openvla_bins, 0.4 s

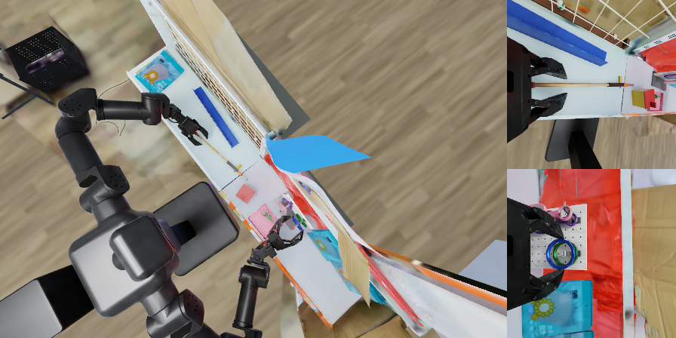R 217 252 1016, 81 -56 16, 58 81 -10, 75. L -274 -154 1182, 38 44 81, -67 74 -9, 39. Camera 1194, 0 -12 -99

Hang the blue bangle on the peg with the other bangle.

128 128 128 128 128 128 163 142 140 127 119 138 125 108
